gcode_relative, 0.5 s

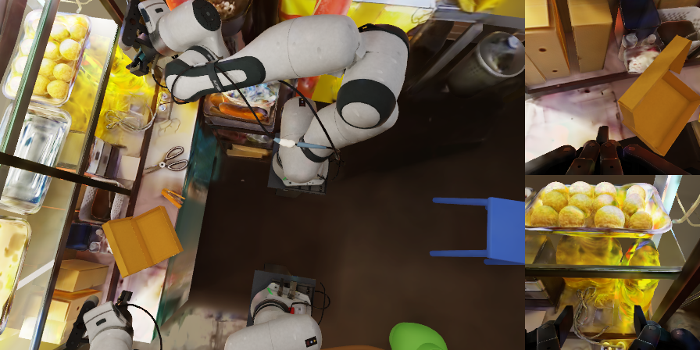R 521 -442 367, 76 -1 -65, 0 -100 1, 68. L 456 261 228, 37 -19 -91, -24 -96 10, 0. Camera 72 -14 1168, 3 -17 -99, -99 -15 0

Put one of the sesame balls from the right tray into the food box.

T1 G91 G1 X71.0 Y-37.6 Z25.1 A0.3 B-11.1 C-3.9 S67.5
T2 G91 G1 X0.3 Y0.2 Z0.0 A0.0 B0.0 C0.0 S0.2
